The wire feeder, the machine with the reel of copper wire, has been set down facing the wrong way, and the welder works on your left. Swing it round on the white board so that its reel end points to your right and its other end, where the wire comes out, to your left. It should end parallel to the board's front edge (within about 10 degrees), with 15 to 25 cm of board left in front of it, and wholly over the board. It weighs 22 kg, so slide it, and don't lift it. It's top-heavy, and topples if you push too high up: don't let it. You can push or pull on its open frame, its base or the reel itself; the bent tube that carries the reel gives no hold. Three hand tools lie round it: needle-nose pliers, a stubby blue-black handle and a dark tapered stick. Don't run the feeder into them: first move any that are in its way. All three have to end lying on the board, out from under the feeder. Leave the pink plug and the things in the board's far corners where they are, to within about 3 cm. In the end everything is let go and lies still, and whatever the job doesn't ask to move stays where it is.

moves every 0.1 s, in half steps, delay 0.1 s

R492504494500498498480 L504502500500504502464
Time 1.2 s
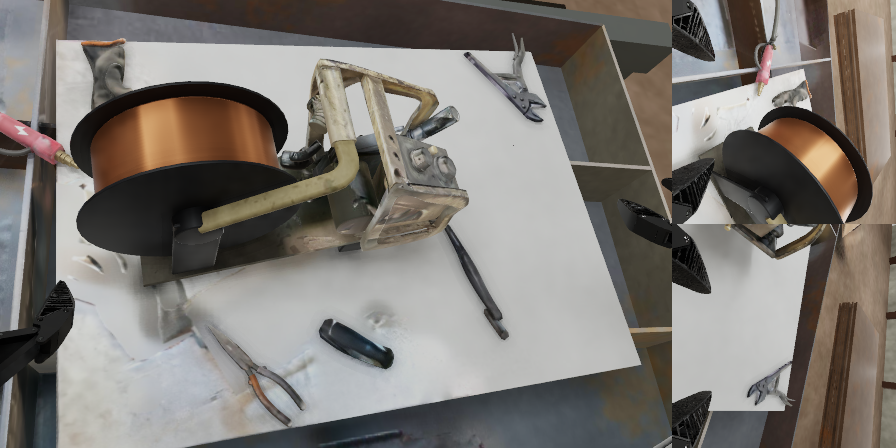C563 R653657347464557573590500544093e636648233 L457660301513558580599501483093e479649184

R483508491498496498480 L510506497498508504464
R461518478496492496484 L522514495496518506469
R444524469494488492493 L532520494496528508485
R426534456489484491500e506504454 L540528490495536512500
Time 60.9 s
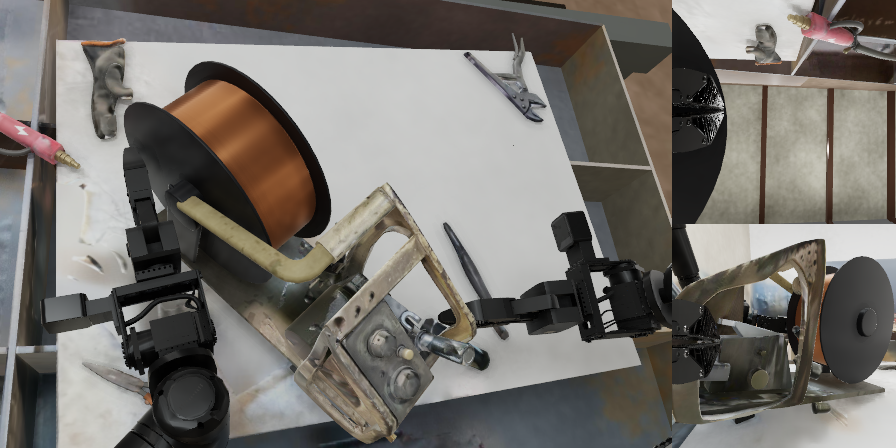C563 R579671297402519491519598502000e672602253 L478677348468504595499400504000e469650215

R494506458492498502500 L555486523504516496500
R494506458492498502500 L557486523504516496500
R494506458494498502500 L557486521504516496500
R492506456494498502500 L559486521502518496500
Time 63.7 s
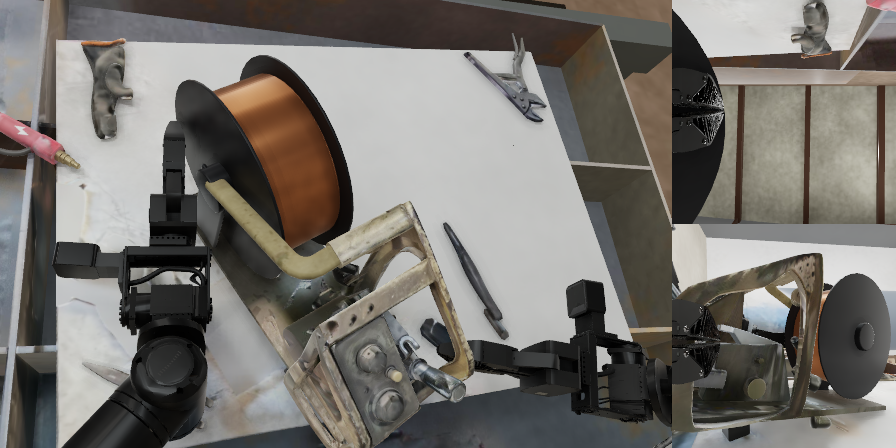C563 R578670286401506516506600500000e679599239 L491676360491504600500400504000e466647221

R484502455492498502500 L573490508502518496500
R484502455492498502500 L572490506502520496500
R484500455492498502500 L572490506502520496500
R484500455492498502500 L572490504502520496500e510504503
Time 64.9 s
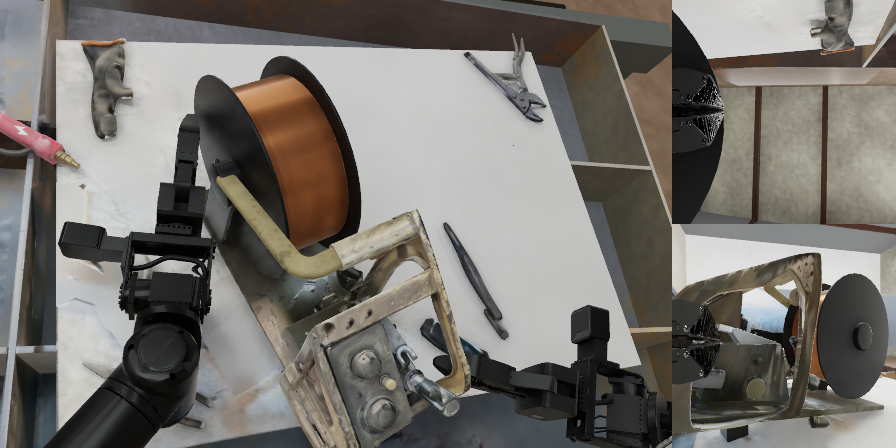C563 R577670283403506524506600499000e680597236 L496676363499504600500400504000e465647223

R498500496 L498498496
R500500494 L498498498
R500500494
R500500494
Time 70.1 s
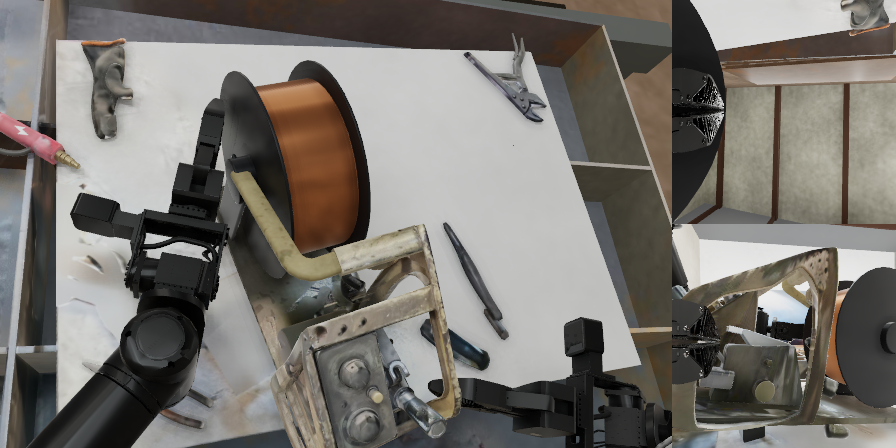C563 R574670275402506519506600499000e680597235 L505670366510504599500400504000e464646225

R486502453490496503500 L562494497502516498500
R486502455490496503500 L560494497502516498500
R486502455492496502500 L562494497500516496500
R486502457492498502500 L562494495500516496500
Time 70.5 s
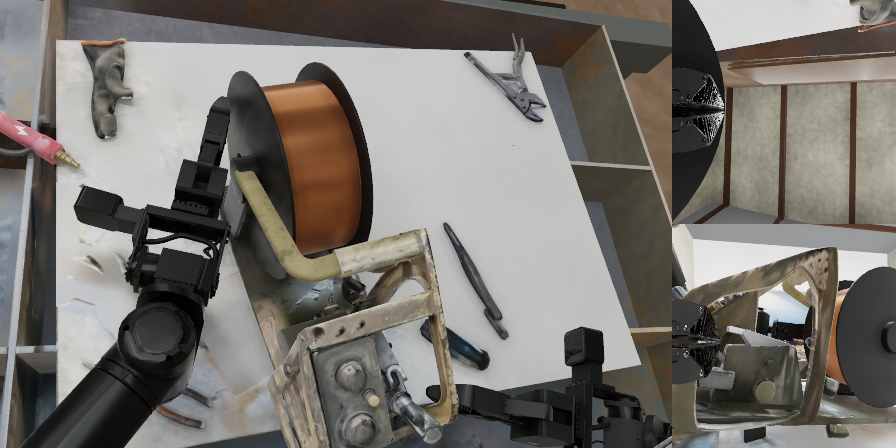C563 R573670273403505522505600498000e681597234 L507670367514504599500400504000e464645227

R484502457492498502500 L562494495500516498500
R484502457492498502500 L562494495502516498500
R484502457492496502500 L564496495502516498500
R486500459492496500500 L564496493500516496500
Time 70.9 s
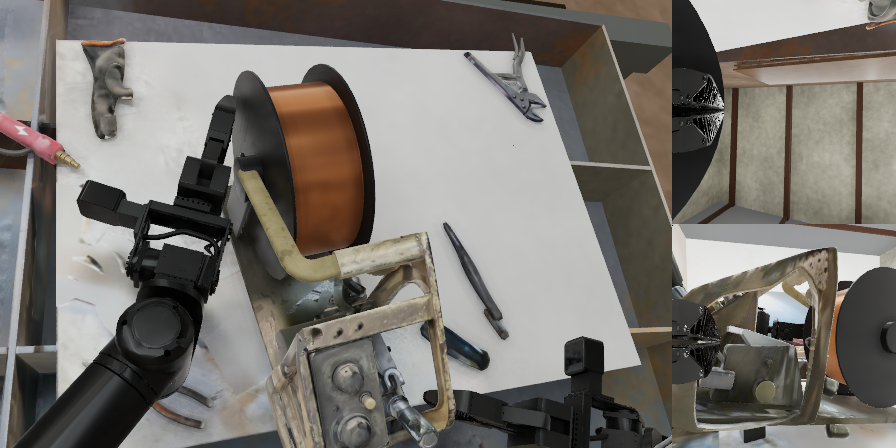C563 R572670272403505525505600498000e681597233 L509669368516504599501400504000e464645228

R486500459492498500500 L564496493500516496500
R484500459494498502500 L566496493500516498500
R484500459494498504500 L566496491500516498500
R484500459492498504500 L566496491500518496500
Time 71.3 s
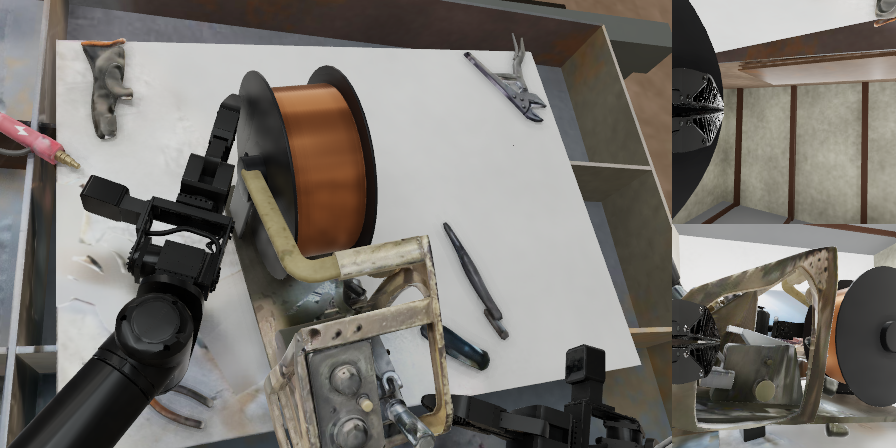C563 R572670271404506528505600498000e681597232 L510669369519504598501400504000e464645229

R482500459492496502500 L568496490500518496500
R482500461492496502500 L568496490500516498500e514506503
R482498461494498502500 L566496491502516498500
R482498461494498502500 L566496491500516496500
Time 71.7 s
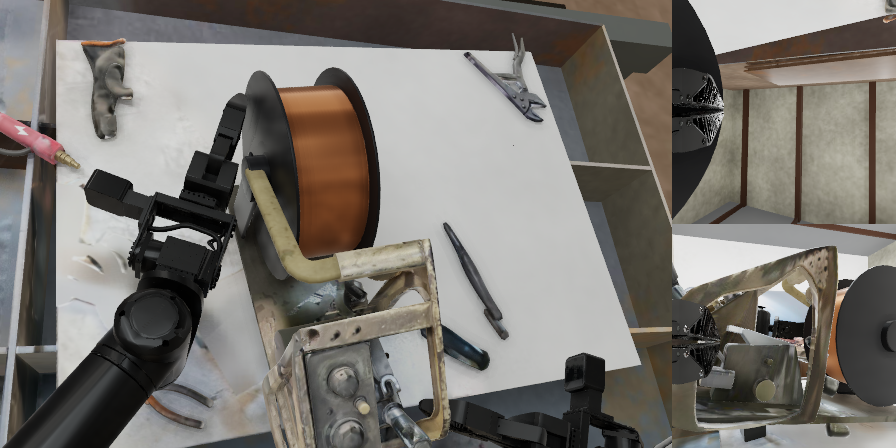C563 R571670269405506530506600498000e681597232 L513669369522504597501400504000e464645229

R482498463492498504500 L567496488500516496500
R482498463494498504500 L567496488500516496500
R482498463494498504500 L569496488500518496500
R482498463492498502500 L571496488500518496500
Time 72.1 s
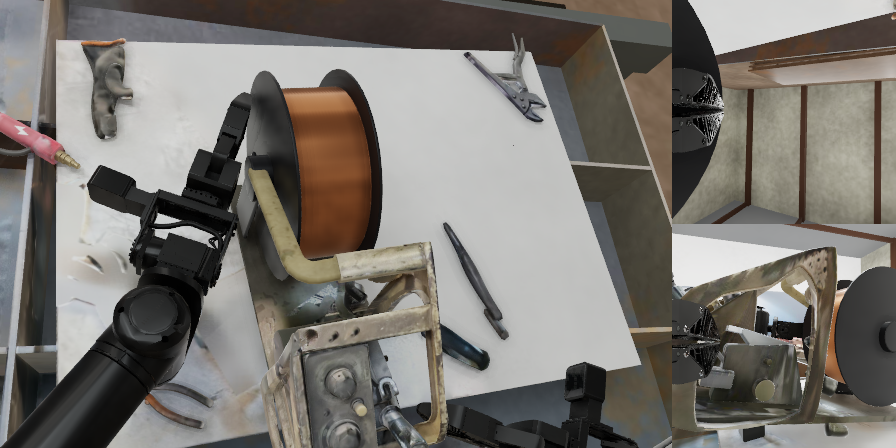C563 R570670268406506533505600498000e681598231 L514669370524504597501400504000e464644230

R480498463492498502500 L571496486500518496500
R480496463494498504500 L569498486500518496500
R482496465494498504500 L569498486500518498500
R482496465494498504500 L571498484500518498500
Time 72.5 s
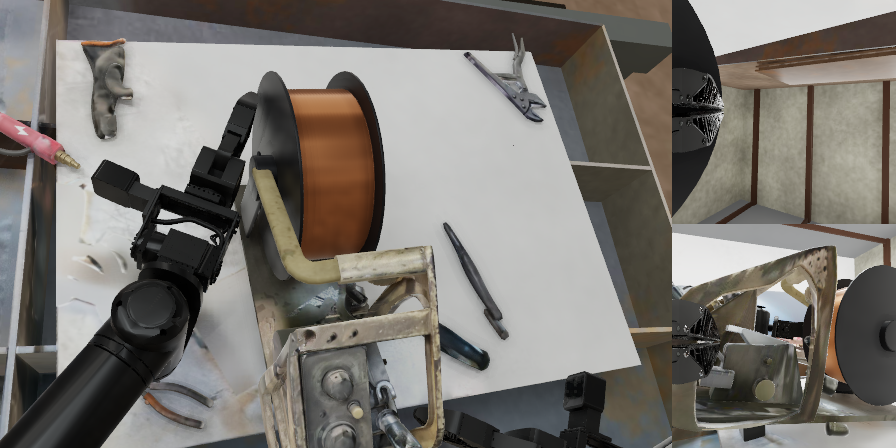C563 R569670267407506536505600497000e681598231 L517669371528504596501400504000e464644231

R480496465494498504500 L571498484498518498500
R480496465494498504500 L571498484498518498500
R480496467494498502500 L571498484498518496500
R480496467494498502500 L569498482500518496500
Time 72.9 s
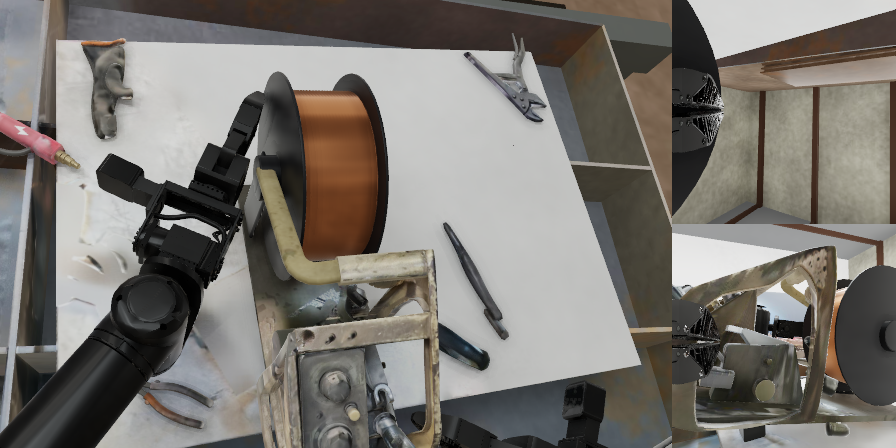C563 R568670266408506539505600497000e681599230 L519669371531505595501400505000e464643233

R480496467494498504500 L569498482500518498500
R480496467494498504500 L571498482498518498500
R480496469494498504500 L571498482498518498500
R480494469496498504500 L571498480498518498500
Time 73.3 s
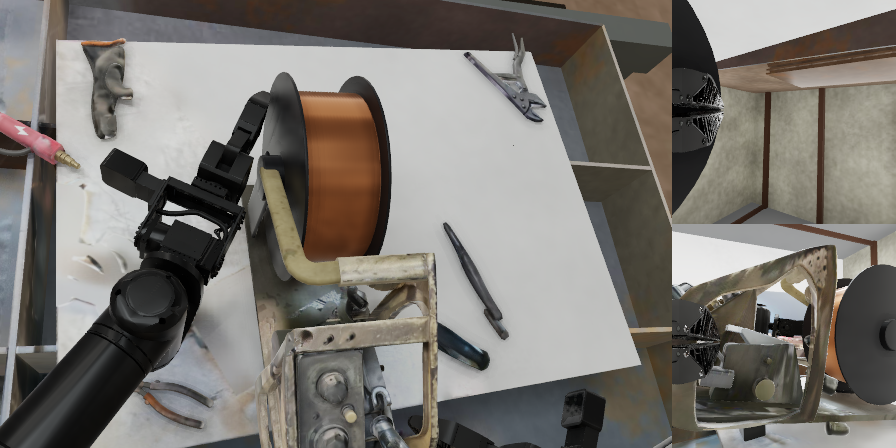C563 R567670265409506541505600496000e681600230 L521669372533506594502400505000e464643234

R480494469496498504500 L571498480498518496500
R478496469494498504500 L571498480498518496500
R478496469494498504500 L573500480500518498500
R480494471494498504500 L571500478500518498500
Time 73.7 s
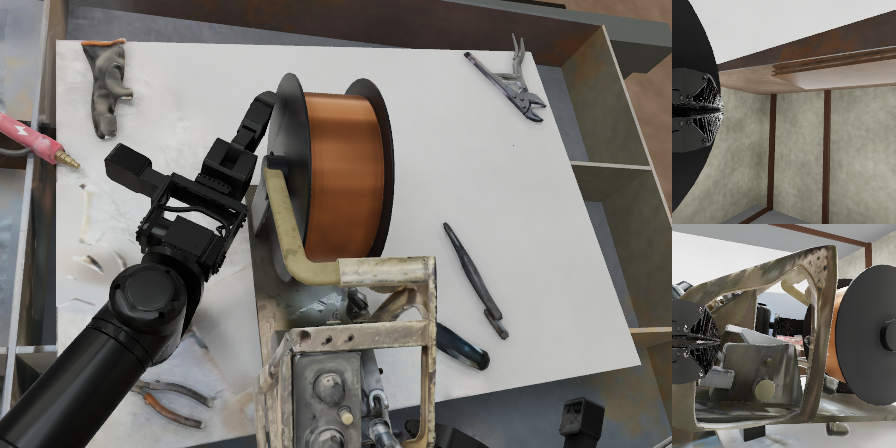C563 R566670264410506544505600497000e680602229 L523669372536506593502400506000e464642235

R483494473494498504500 L569500478498516498500
R487496481496498502500 L551502481498512498500
R489496487 L539504484498510498500
R491496490498496502500 L531504486498508498500
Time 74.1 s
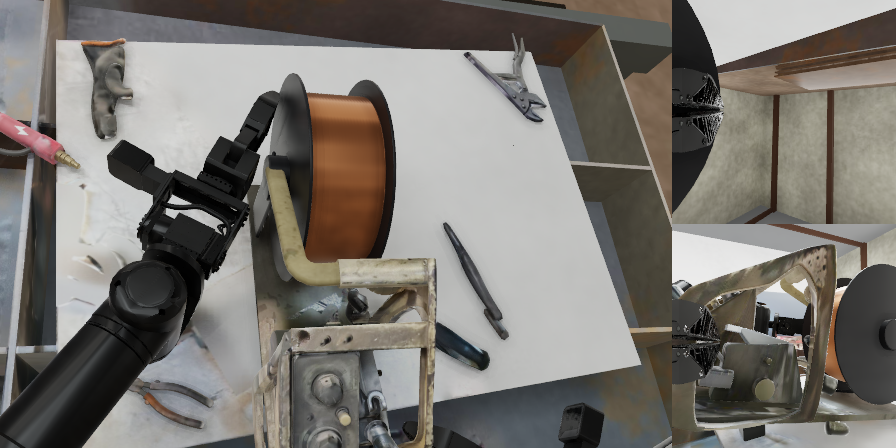C563 R566670263411507545505600496000e680602229 L524669372537507593503400506000e464642235

R493496488 L533504486500508498500
R496496492 L527506489500508500500
R496496496500498502500 L521506489498506500500
R498496498 L518506491e508506494
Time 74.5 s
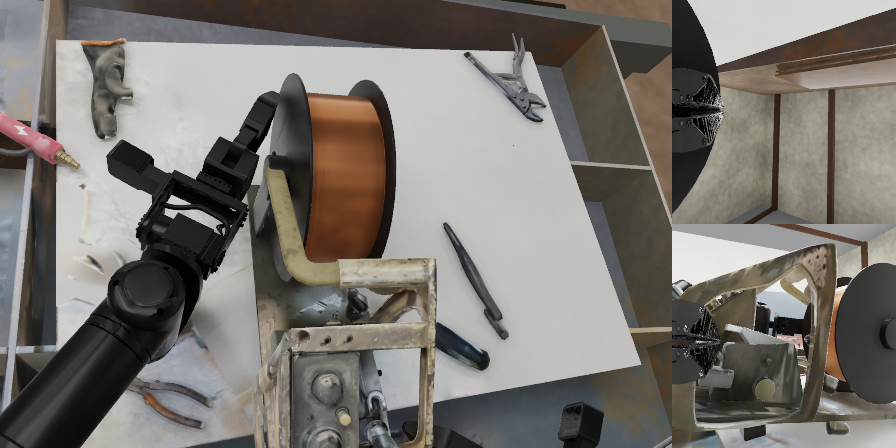C563 R566670264411507545505600496000e680602229 L524669372538507592503400506000e464642235

R500496502 L514506491e508506494
R500498504502500500500 L510508493498502500500
R502498506 L506508496
R504498508 L502506498
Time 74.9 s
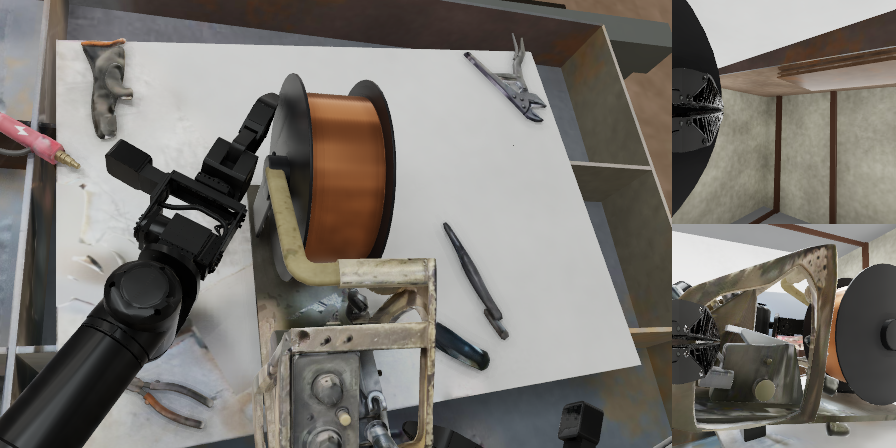C563 R566670264411506544505600496000e680602229 L524670371538507592503400507000e464643235

R504500508 L502506498
R502500508 L504504498
R502500508 L504500500
R504500508
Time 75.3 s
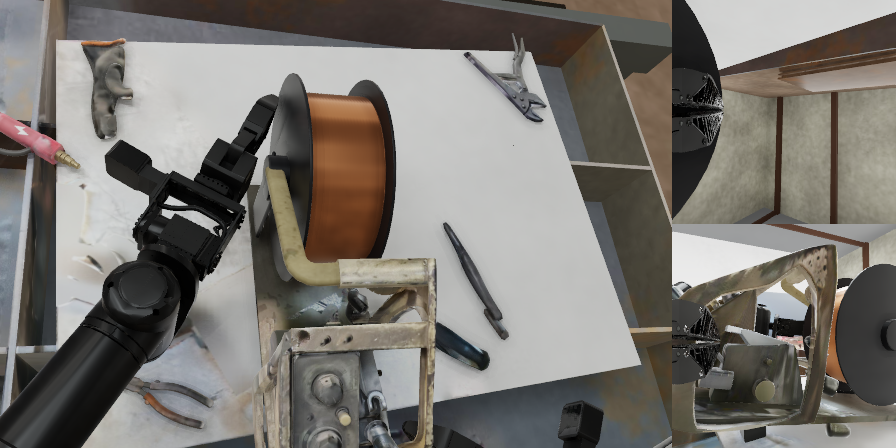C563 R566670264410506544505600496000e680602229 L524671371539508592503400507000e464643235

R504500508
R502500508
R504500508
R504500508
R504500508
R504500508
R504500508
R504502506
R502502504
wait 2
R500500496 L495502488500498500500
R497500488 L489502477
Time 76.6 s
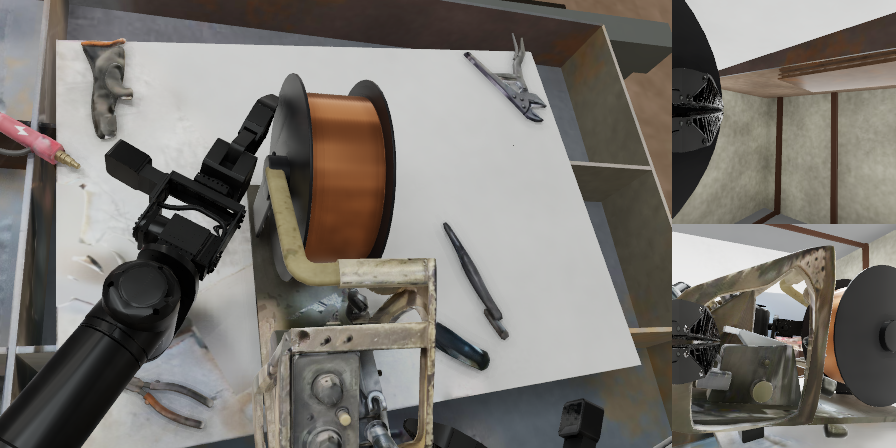C563 R566670264411506545505600497000e680602229 L524670371538508592503400507000e464643234

R493500480500498500500 L503500478
R489500477496496502500 L517498487502502498500
R489498477496496502500 L528494493502506498500
R485498473494496504500 L538492490502508496500
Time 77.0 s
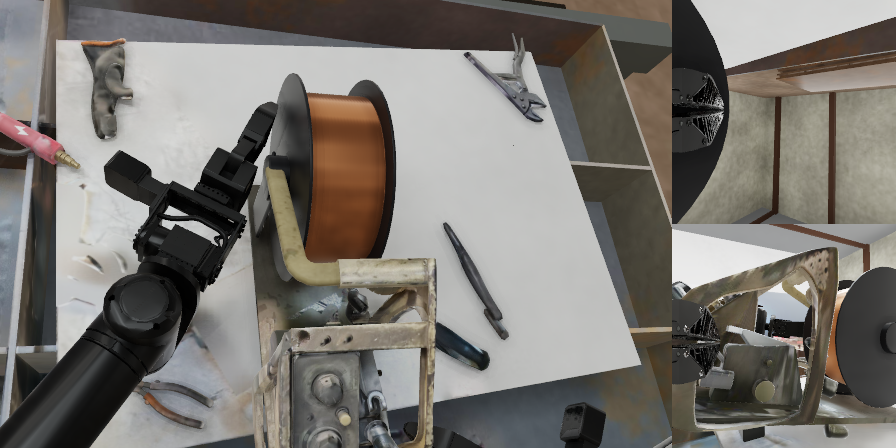C563 R566670263411506544506600498000e680602229 L523671368538508592503400507000e463643232

R482498469494496504500 L545492488500510496500
R480498465492496504500 L553492485500510496500
R480496463492496504500 L557492483500512496500
R478496461492496504500 L563490481502514496500
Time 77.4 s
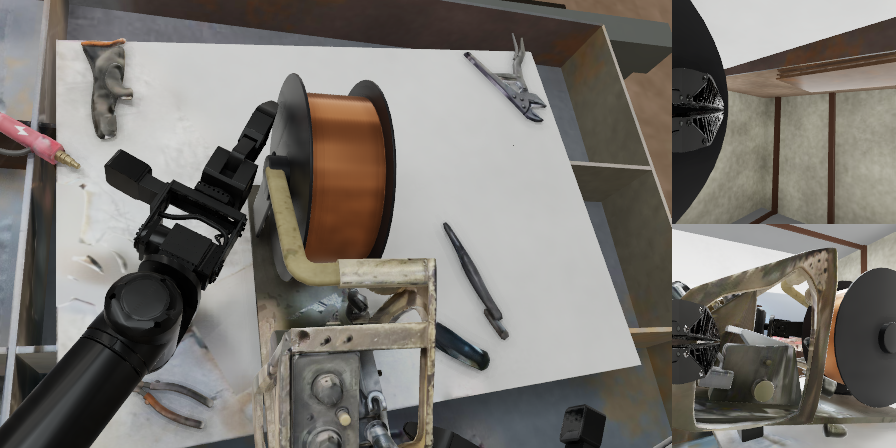C563 R566670263411506546506600498000e680603229 L524671369537508592503400507000e463643232

R476496461494496504500 L567490480502516496500
R476496461494498504500 L571492480500518496500
R476496463492498504500 L569492480500518496500
R478496463492498504500 L565492481500516496500
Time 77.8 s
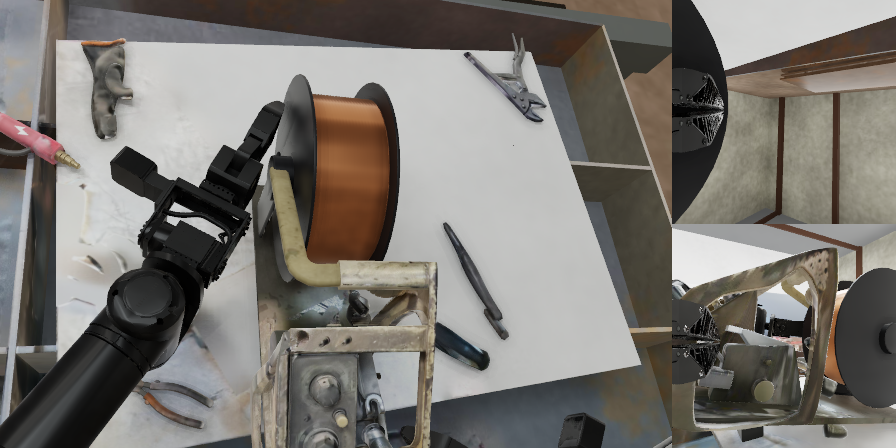C563 R565670262413506548506600497000e679605228 L527670369540508591503400508000e464643233

R478496465494498504500 L563492479500516496500
R478496465494498504500 L563494479500516498500
R476496465492498504500 L565494479500516498500
R476496467492498504500 L565494479500516496500
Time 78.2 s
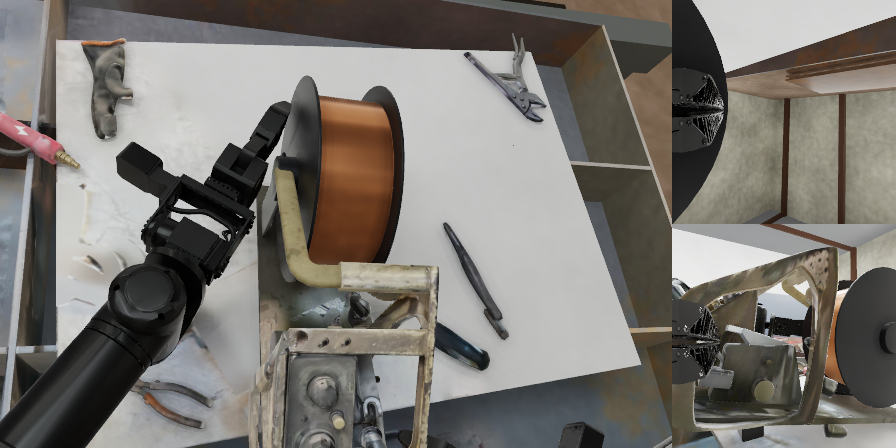C563 R564670261414506551506600497000e679606228 L529670369543509590504400508000e464643235

R476494467494498504500 L565494479500518496500
R478494467494498504500 L565496477500518496500
R478494467494498506500 L565496477500516498500e514506501
R476494467494498506500 L563496475500516498500e516508499
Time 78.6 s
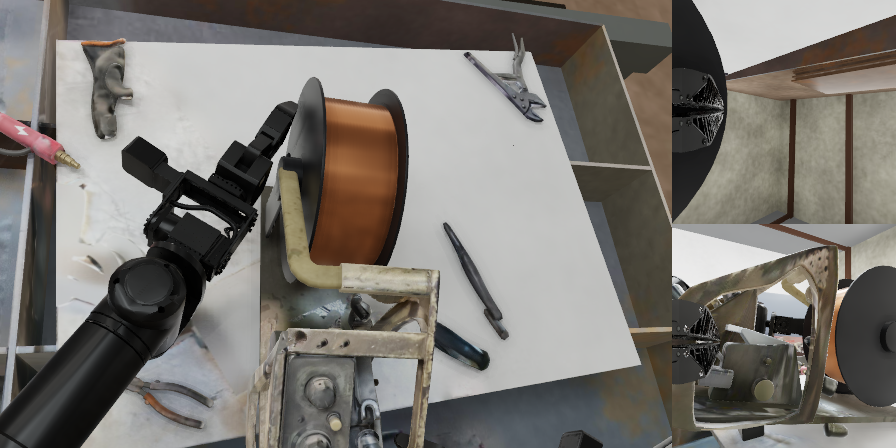C563 R563670260415506553506600497000e678608227 L531670369545509589504400508000e464642236

R500500500500500500500 L500500500500500500500
R500500500500500500500 L500500500500500500500
L496500496
L496500496
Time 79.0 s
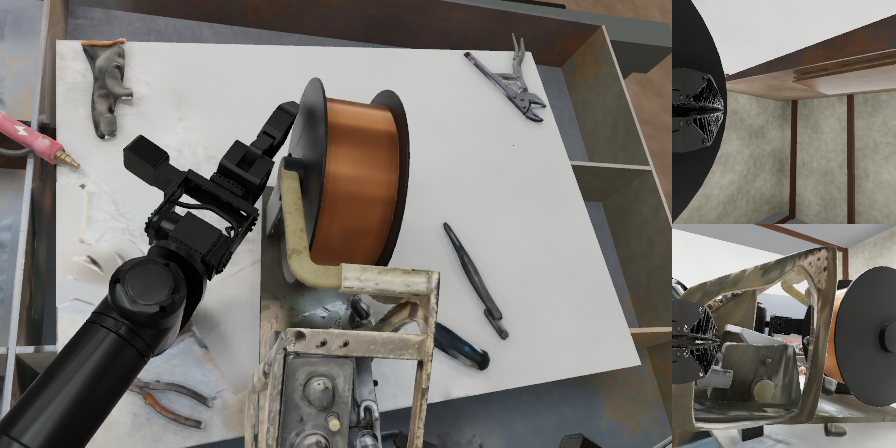C563 R563670260416506554505600497000e678609227 L531670369546510588505400508000e465643235

R498500496
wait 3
R495498488498498502500 L506500500
R491496480496496502500 L514502497498502498500
R487496477496494504500 L524500493498506498500
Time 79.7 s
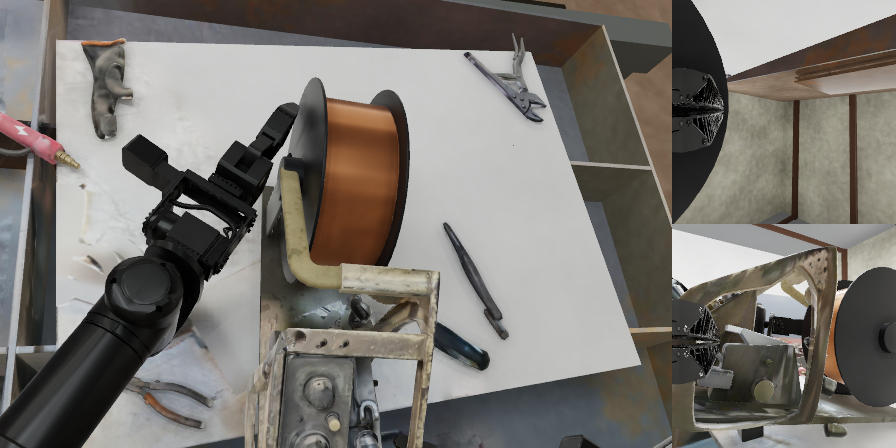C563 R563670260416506554505600497000e678609227 L531670369546510588505400508000e465643235

R484496471494494504500 L534498490500508498500
R482496467494494504500 L541498486500508498500
R478494463492494504500 L549496483500510498500
R476494461492496504500 L555496483500512498500
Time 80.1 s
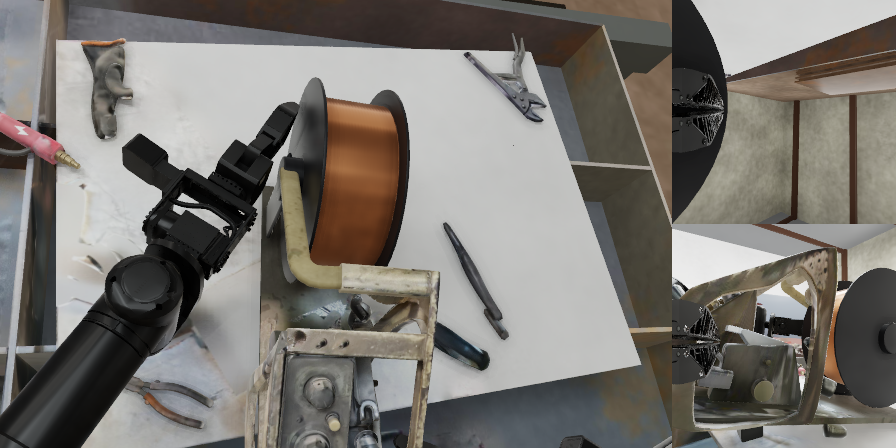C563 R563670260416506554506600498000e678610226 L531670369547510588505400509000e465642236

R474496461492498506500 L563496481498516498500
R472496459492498506500 L567496478498518498500
R472496461492498504500 L569496476498518496500
R474496463492498504500 L569498476498518496500
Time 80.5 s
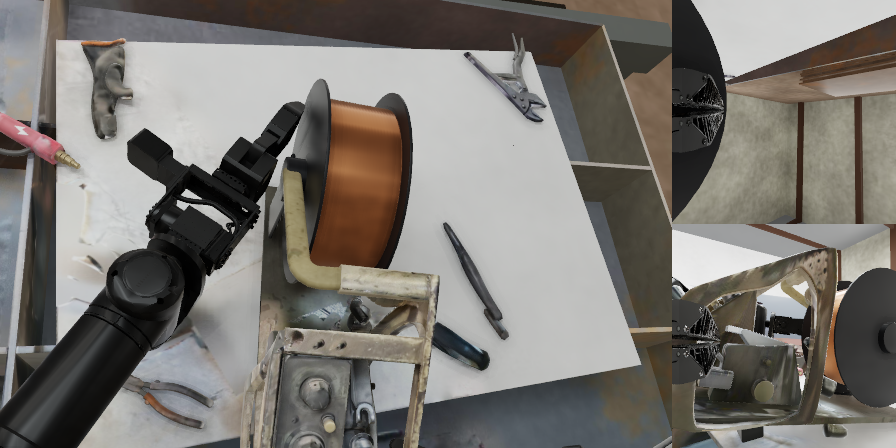C563 R561670258418506557505600497000e676612225 L534670369550511586505401509000e465642237

R474496463492500504500 L569498476500518498500
R472496463494500504500 L569498474498518498500
R472496465494498506500 L569498474498518498500
R472496465494498506500 L569498472498518498500
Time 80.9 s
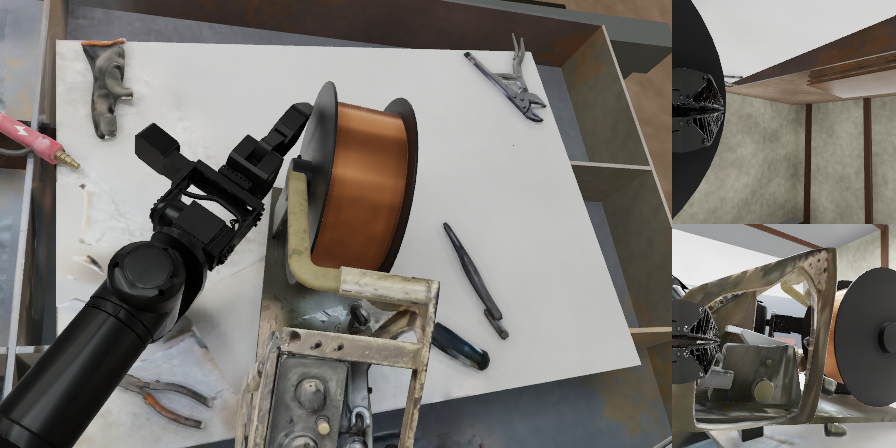C563 R560670257420506560505600497000e675616224 L537670369553512584507401510000e465641239

R474496467494500504500 L569498472498518498500
R474498467494500504500 L569498472498518498500
R472498467494500504500 L569498472498518498500
R500500500500500500500 L500500500500500500500
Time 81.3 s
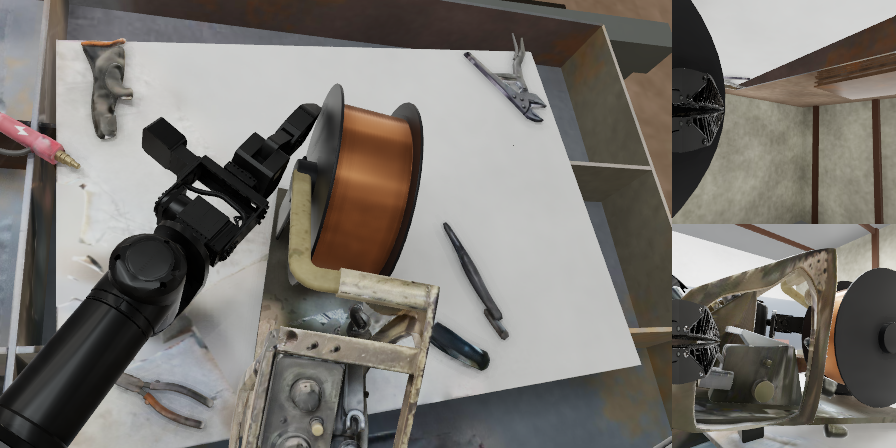C563 R558670256424506564505600497000e673619222 L539670369556513582508401510000e465641240

R500500500500500500500 L500500500500500500500
L506500496
L506500498
L506500498
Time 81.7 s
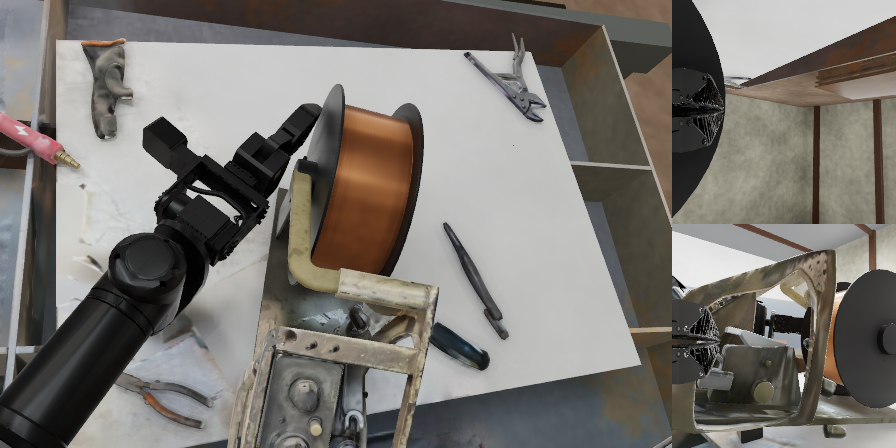C563 R558670256423505564504600497000e672620222 L539670369556513582507401510000e465641240

L506500498
R498502498498498500500 L500504494
R498502500498494500500 L495506490
R494500492498494500500 L507506488498504500500
R489498485496496502500 L519502487
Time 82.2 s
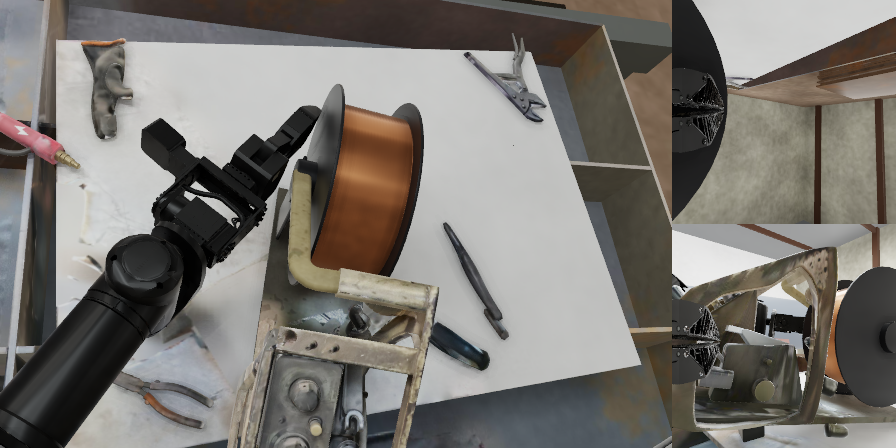C563 R558670256422506562505600496000e673619222 L539670368557513582507401510000e465640240

R487498481496498504500 L529498486500506498500
R483498475494496504500 L537498482500508498500
R480498471494494504500 L545496480500510498500
R478496467494494504500 L551496477500510496500
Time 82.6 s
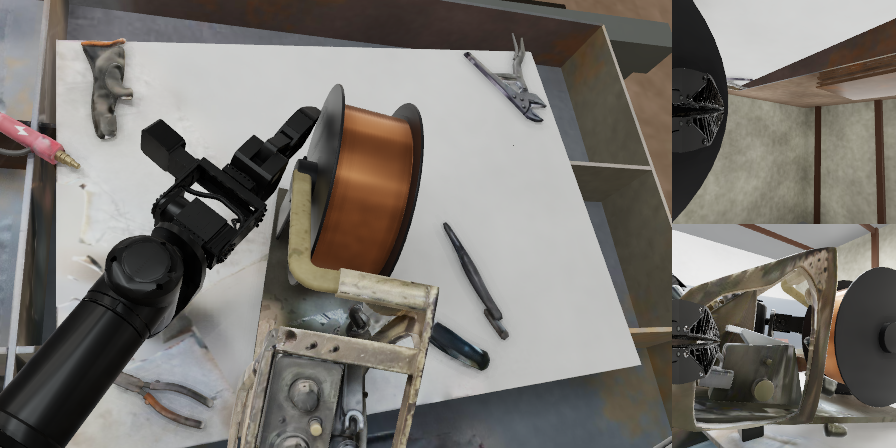C563 R558670256423506563505600497000e672620222 L539670368556513582508401511000e465641240

R476496467494496504500 L557496475500512496500
R476496467494496504500 L561496475500514498500
R476498467494496504500 L563496473498516498500
R476498469494498504500 L565496473498516498500
